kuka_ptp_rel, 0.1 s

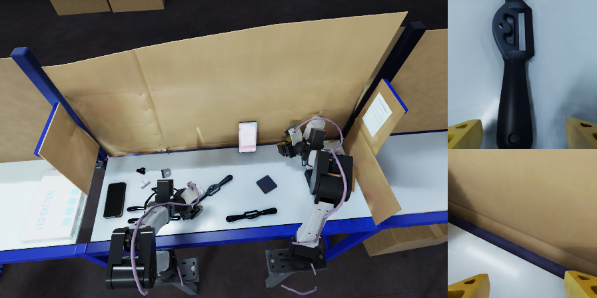R joints -19 112 59 11 -40 -29, 475 -279 64, 75 42 -51, 49 -87 -1, 50. L joints -4 73 21 -8 32 46, 244 126 26, 39 -56 -73, -84 -53 -4, 56. Camera -158 28 970, 57 -3 -82, -8 -100 -2

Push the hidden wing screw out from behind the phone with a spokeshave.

R: GRIP(49.9)
L: PTP_REL {A1 -0.09, A2 0.70, A3 -0.49, A4 1.35, A5 -0.12, A6 -0.04}
L: GRIP(55.2)
